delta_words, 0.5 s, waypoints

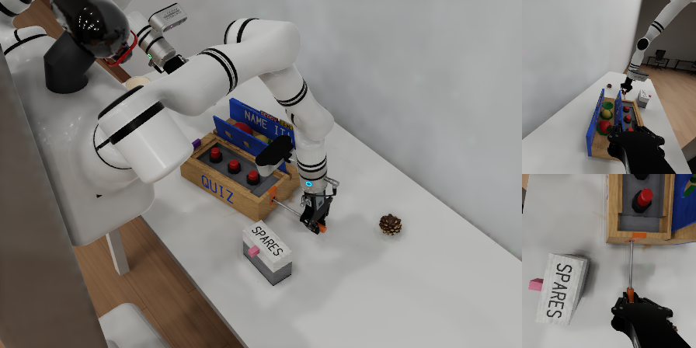R 126 988 853, 13 99 4, 63 -11 76, 15. L -129 854 1126, 68 50 -53, -57 -9 -81, 29. Camera 1032, 0 70 72, 100 0 0

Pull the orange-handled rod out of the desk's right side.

R right 62 near 50 tipaway 0 close 3 L right 7 up 15 near 22 tipnear 17 ccw 6 tipleft 5 open 1
